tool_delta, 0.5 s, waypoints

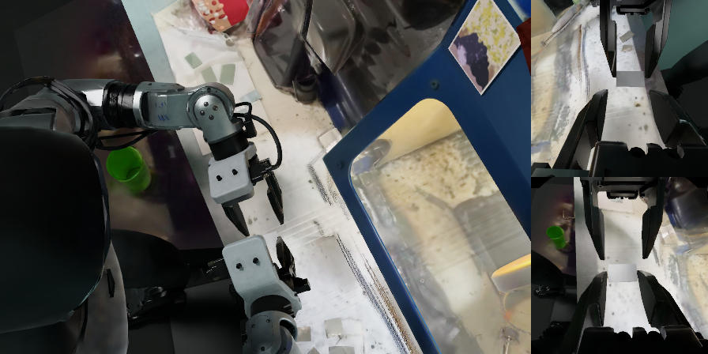R -4 670 117, -5 62 78, 94 -24 25, 32. L -12 671 152, 35 55 -76, -94 25 -25, 45. Camera 753, -1 95 31, 100 1 0

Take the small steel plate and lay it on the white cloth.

R500500500500499501494 L504503511501500500501
